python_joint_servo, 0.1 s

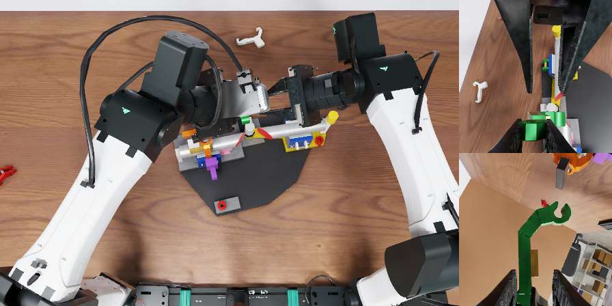R joints 11 100 97 -65 -55 89, 346 -39 286, 6 84 -54, -90 -19 -40, 26. L joints -27 89 94 -52 22 50, 339 6 308, 39 -62 -69, -92 -20 -35, 17. Camera 41 24 908, 32 0 -95, 0 -100 0
right.servo_j([0.200, 1.743, 1.698, -1.132, -0.958, 1.554])
right.gripper.move(0.026)
left.servo_j([-0.463, 1.561, 1.637, -0.905, 0.392, 0.871])
left.gripper.move(0.017)

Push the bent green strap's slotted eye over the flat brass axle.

right.servo_j([0.144, 1.765, 1.802, -1.240, -0.984, 1.416])
right.gripper.move(0.027)
left.servo_j([-0.461, 1.566, 1.652, -0.910, 0.398, 0.870])
left.gripper.move(0.000)
